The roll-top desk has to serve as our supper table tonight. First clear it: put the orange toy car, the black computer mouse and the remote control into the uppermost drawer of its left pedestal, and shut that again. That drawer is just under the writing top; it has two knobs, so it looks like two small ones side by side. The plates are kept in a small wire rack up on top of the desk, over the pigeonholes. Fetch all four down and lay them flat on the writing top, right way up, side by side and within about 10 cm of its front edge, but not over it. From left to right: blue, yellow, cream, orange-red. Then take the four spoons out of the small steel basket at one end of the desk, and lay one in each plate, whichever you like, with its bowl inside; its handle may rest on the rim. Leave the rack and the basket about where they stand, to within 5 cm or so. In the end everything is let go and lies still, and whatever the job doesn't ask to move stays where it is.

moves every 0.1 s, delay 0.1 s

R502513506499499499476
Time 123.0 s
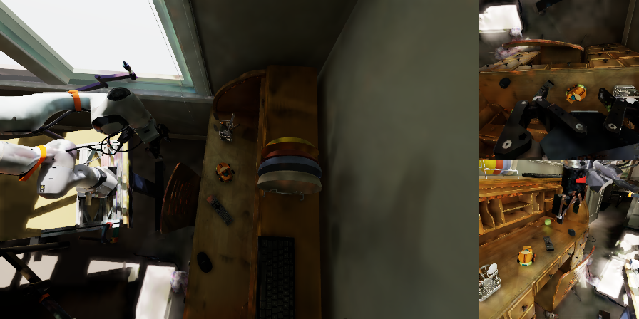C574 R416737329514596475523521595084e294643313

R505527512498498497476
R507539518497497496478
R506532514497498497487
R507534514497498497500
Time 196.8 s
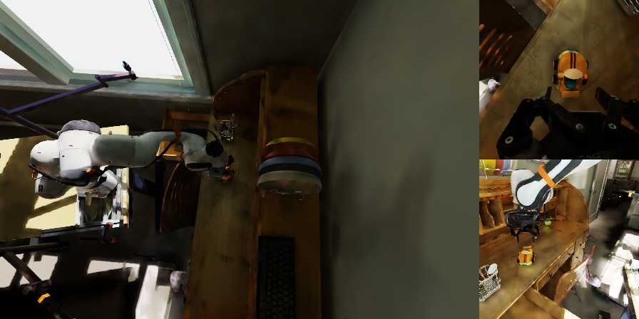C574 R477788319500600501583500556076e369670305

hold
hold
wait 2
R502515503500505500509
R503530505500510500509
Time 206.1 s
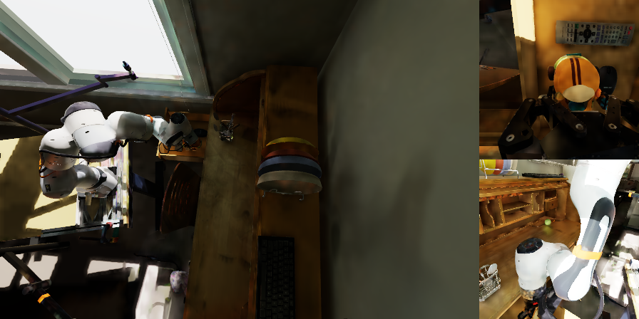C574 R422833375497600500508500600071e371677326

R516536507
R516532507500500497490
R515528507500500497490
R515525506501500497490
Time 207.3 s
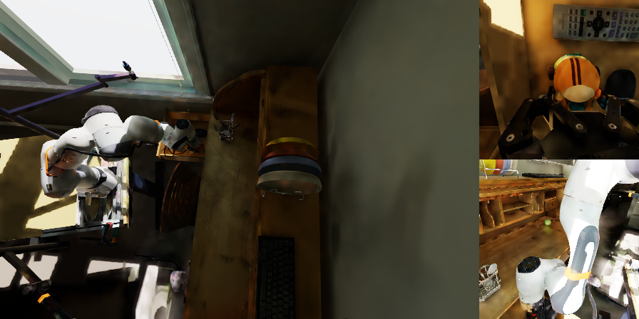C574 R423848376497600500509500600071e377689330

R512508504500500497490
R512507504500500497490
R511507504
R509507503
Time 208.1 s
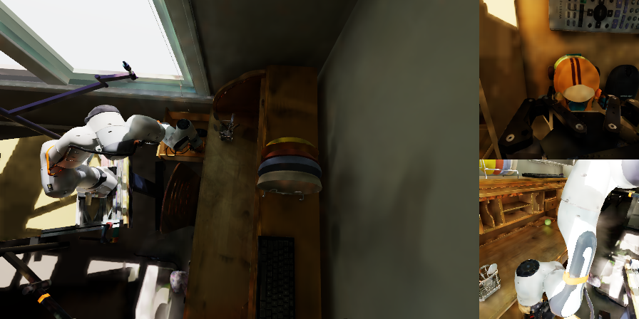C574 R426850377499600500509500600071e377692332

hold
hold
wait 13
R498500500500500500514
R498499500500500500511
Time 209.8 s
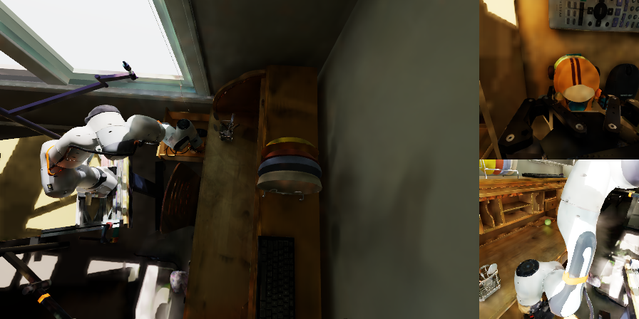C574 R426850377499600500509500600071e377692332

R498499500500500500511
R499499500500500500506
R500476500
R499454501
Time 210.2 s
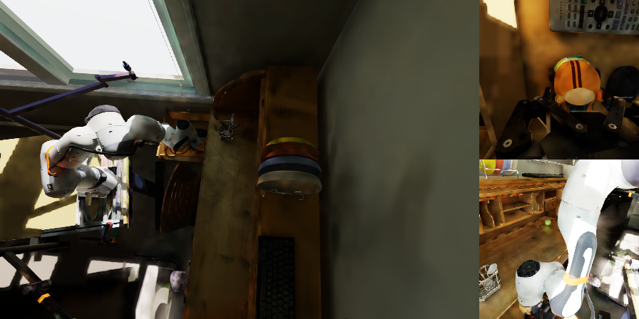C574 R426850377499600500509500600082e377690332

R496431500
R491416497
R476412493
R475434490497500502500
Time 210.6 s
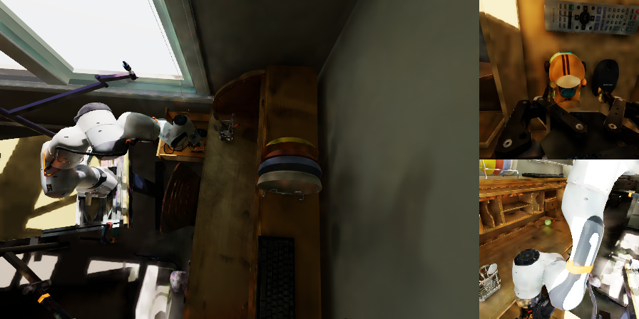C574 R427833379502600502509497600082e372680329

R463439488497500502500
R455456488496500502500
R448465489496500502500
R445471489496501501500
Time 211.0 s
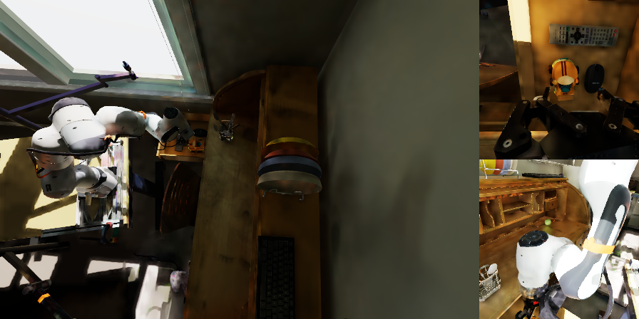C574 R417820378502600501508499600082e362667326

R457478491496501500500
R458482493497501499500
R458486494497500498500
R454489493497500498500
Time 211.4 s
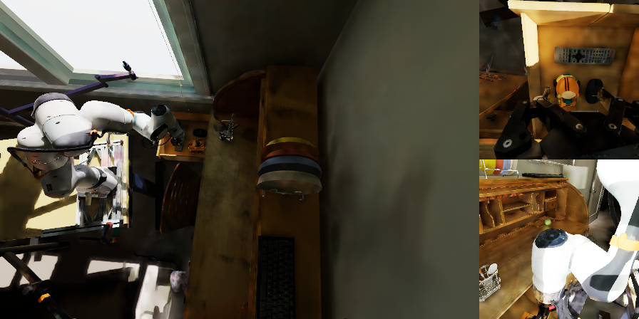C574 R404816378501600498508502600082e355661327

R464491493497500498500
R464490493498500497500
R463490492498500497500
R457490492497500497500
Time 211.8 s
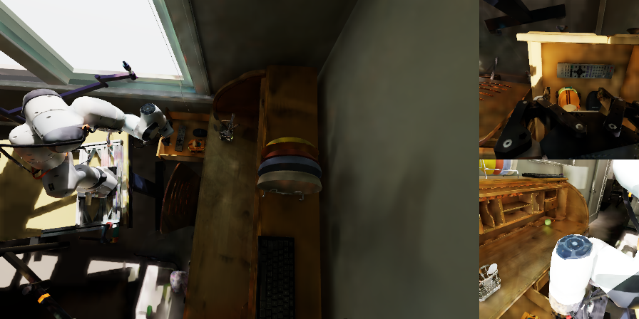C574 R391816377501600496508504600082e349658328

R466490493497500497500
R465490494497500497500
R464490494498500497500
R459491494498500496500
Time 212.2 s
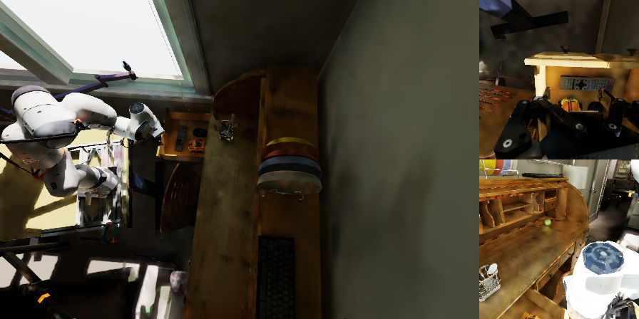C574 R379816376502600494508506600082e344655330

R468491494498500497500
R467493495498500497500
R466496495498501497500
R461500495498501496500
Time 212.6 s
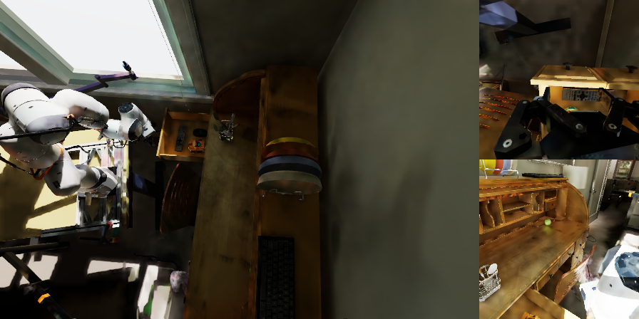C574 R367816375504600492508508599082e339653332

R470499496498500497500
R478511497
R487522498
R489534498
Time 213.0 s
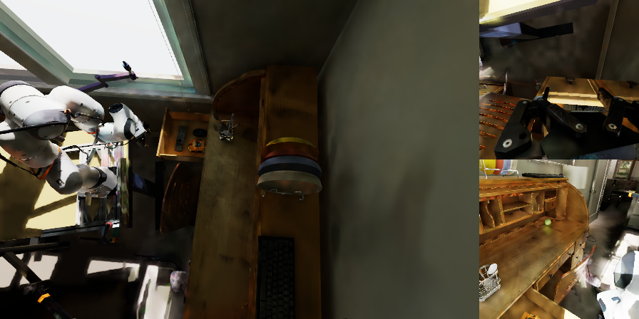C574 R357819374506599490507509599082e337654337

R493531499
R503538502
R512543505
R518548506
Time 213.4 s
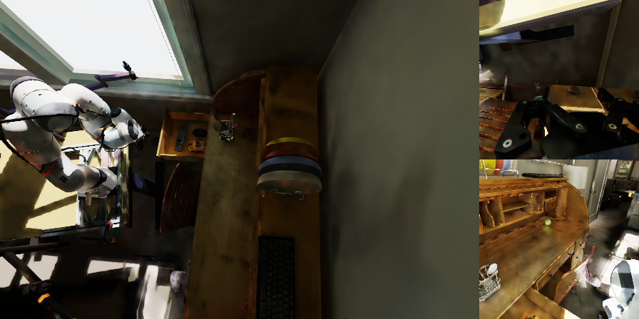C574 R353828372505599491508509599082e339661346

R530541504498500498500
R542532503498500497500
R553519504497499495500
R559509503497498494500e523512496
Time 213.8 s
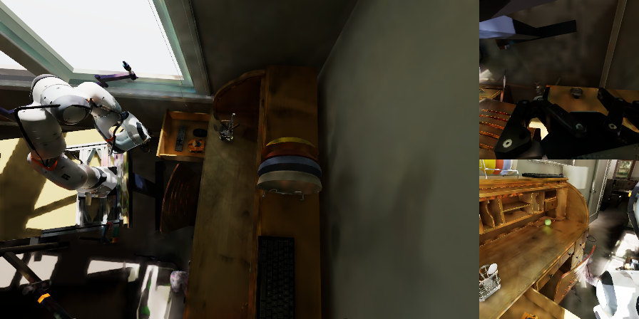C574 R360837372507599488510511599082e343669354

R553504501497497494500
R553502499494496492500
R557501499492495489500
R565501498490495487500
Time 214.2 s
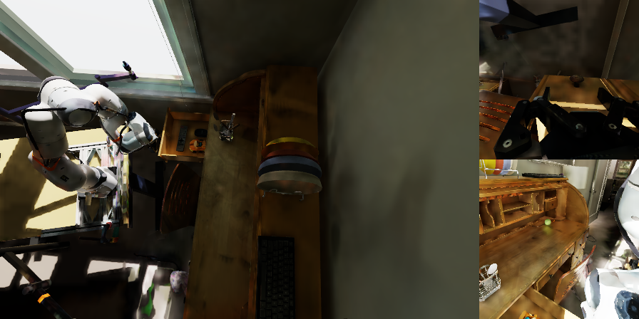C574 R371838371511598486508513599082e347671354

R555501499492495489500
R559500499491495488500
R562499498490494487500
R568498498489493485500
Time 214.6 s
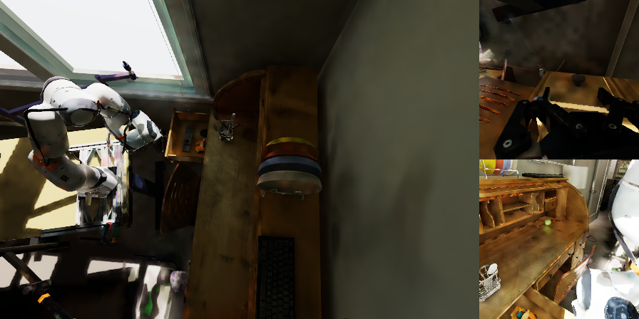C574 R382839370520596480508519598082e347673355

R559498499491494487500
R562497499490494486500
R564497499490494486500
R568496499489494484500
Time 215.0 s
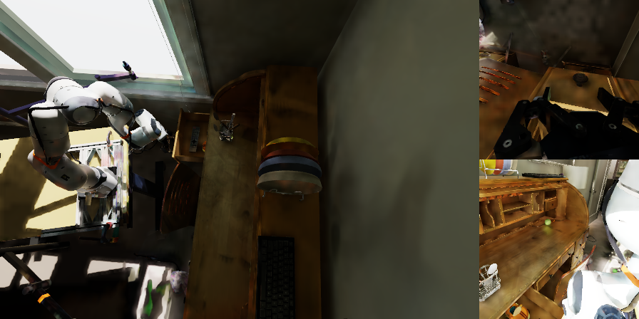C574 R394839369530592474506525597082e347676358

R559496501491495486500
R561496501491495486500
R562496501490495486500
R567496501489495484500
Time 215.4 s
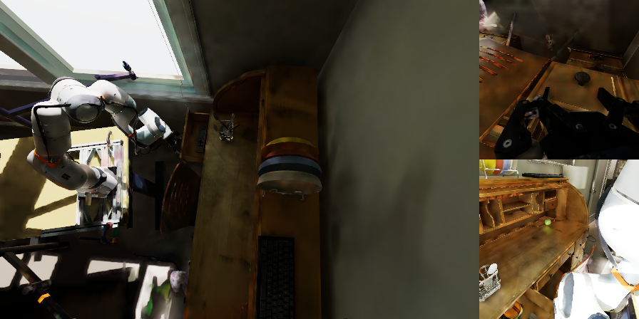C574 R407839368540586469505532595082e347680361

R558496502491495486500
R560496502491495487500e507521510
R561496502492496487500e510523508
R562496502492496488500
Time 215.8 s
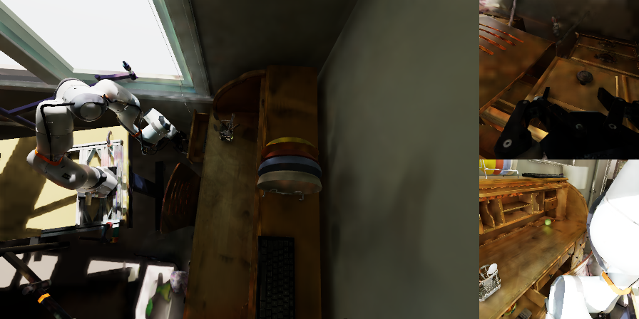C574 R419839366549579464506539592082e348684364

R566496501494497490500
R569496500495498491500
R557496501496498493500
R557496500496498495500
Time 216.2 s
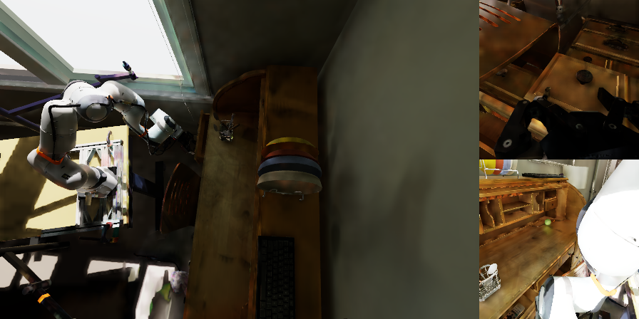C574 R431839366555575462507541591082e351689365

R557496500496498496500
R554496500496498497500
R550496501497498497500
R544496501497499498500
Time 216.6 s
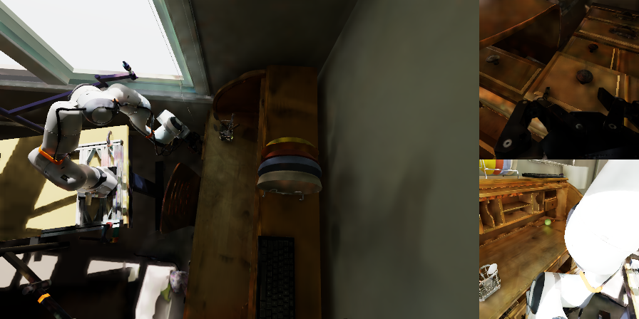C574 R442839365557573462507542591082e355692364

R539496502
R533496502
R530497502
R524497503
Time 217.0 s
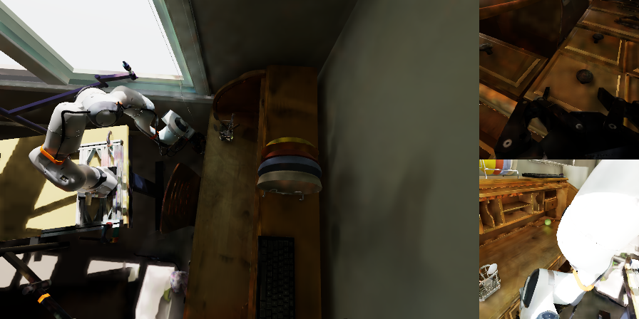C574 R448839364557572461507543590082e358695362

R520497503
R519496503
R519496503
R511493503
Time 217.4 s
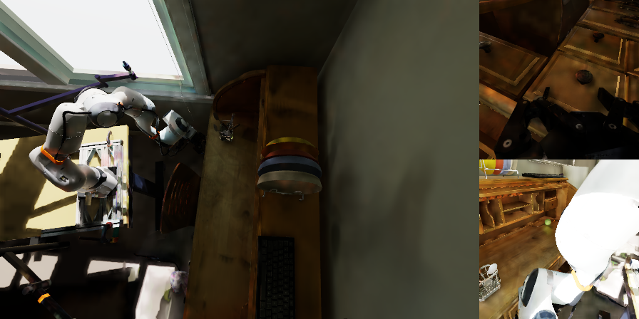C574 R448840365557573461506543590083e358695362

R504491504
R498489504
R494488504
R491487504
R488486503
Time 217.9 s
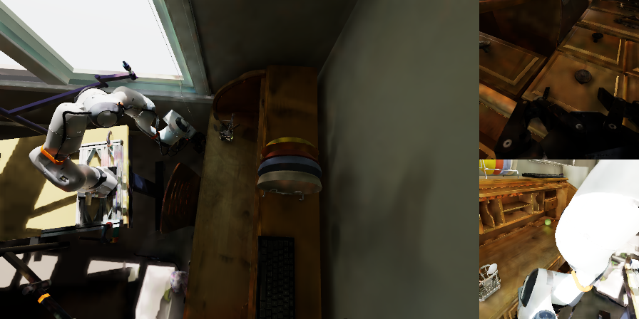C574 R448839366557573462506543590083e358695362

R486486501
R485486499
R484485498
R485485497
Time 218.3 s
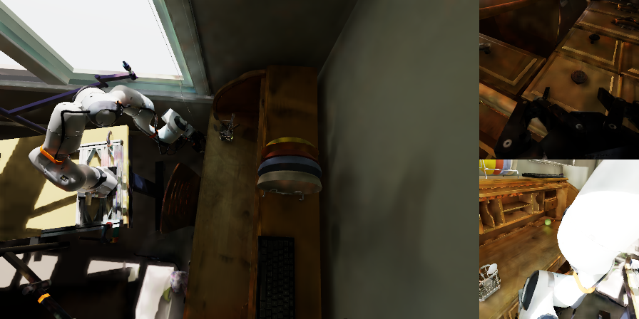C574 R446839367557573462506543590083e357694363

R488486497
R491486497
R494487497
R495488497
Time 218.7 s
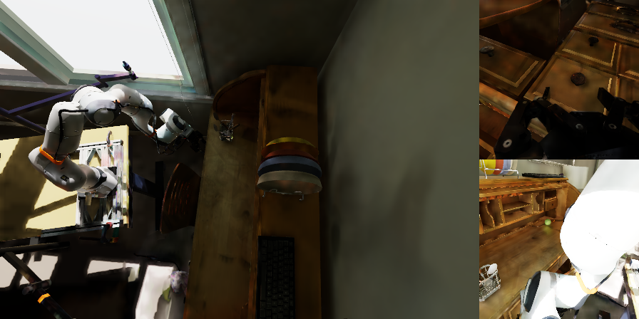C574 R444838367557573462506543590083e356693363

R495488497
R495488497
R495489498
R496492499
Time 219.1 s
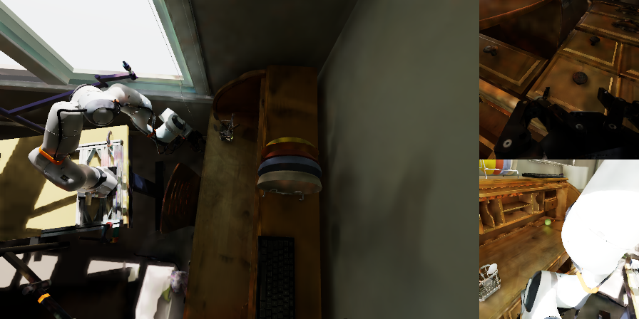C574 R443836366557572461507544590083e355691363

R498496499
hold
hold
R501502499
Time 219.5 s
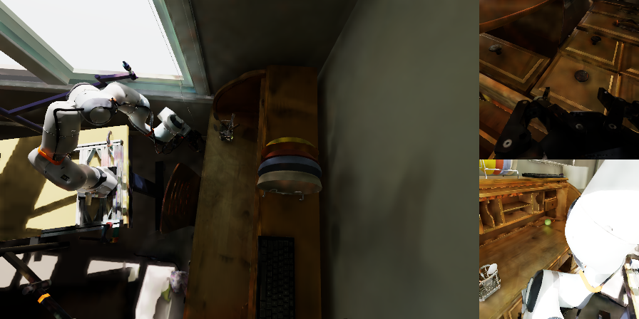C574 R442835366558571460507544590083e354690363

R501502500
R501502501
R501502501
R501502501
R501502501
R501502501
R501502501
R501502501
R501502501
R501502501
R501502501
R501502501
R501502501
R485486502501500500460
R469471503501500500460
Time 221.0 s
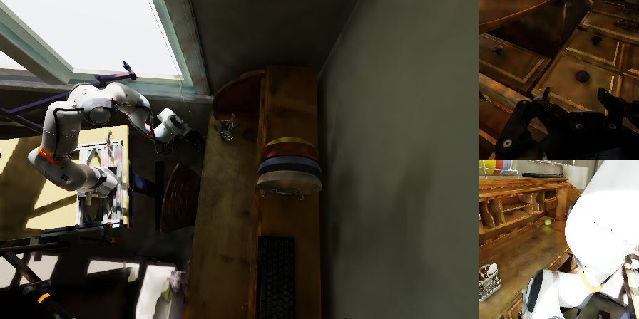C574 R442835366558571460507544589081e353688363

R462447499501500500460
R460426494500500500467
R469435490500501500476
R473430482503502499485
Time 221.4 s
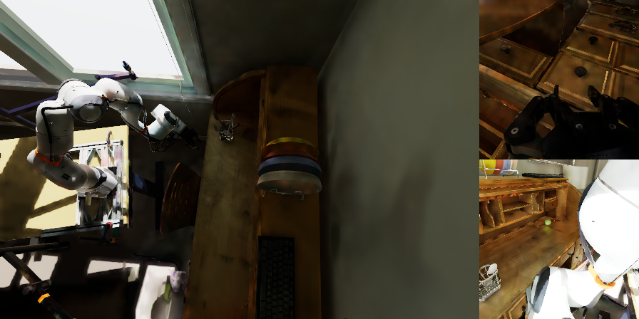C574 R436822368559571462508542590044e348679360

R476427475507503499494
R480422470512506496500
R480419468518508494500
R479424469522510493500
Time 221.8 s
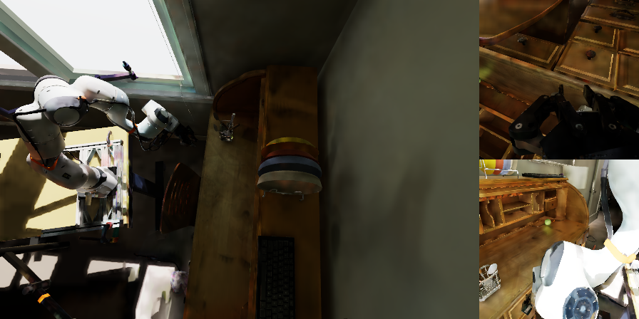C574 R435803363561571465514534593038e340663348

R478431471524510493500
R477437473526510493500
R478442475526510493500
R479444476527509492500
